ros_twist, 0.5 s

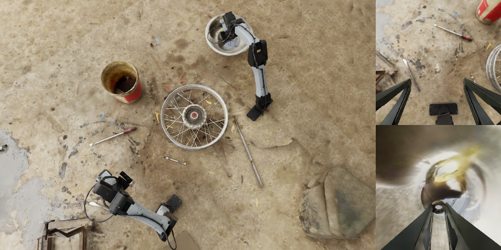R 489 -652 59, 26 -14 -96, -42 -91 2, 25. L 274 478 311, 49 -2 -87, -1 -100 2, 98. Camera 9 249 1465, 17 -18 -97, -73 -68 0

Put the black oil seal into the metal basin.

right_twist: {linear: {x: 0.002, y: -0.001, z: -0.026}, angular: {x: 0.00, y: -0.01, z: 0.00}}
right_gripper: {position: 0.000}
left_twist: {linear: {x: 0.000, y: 0.000, z: 0.000}, angular: {x: 0.00, y: 0.00, z: 0.00}}
left_gripper: {position: 0.098}
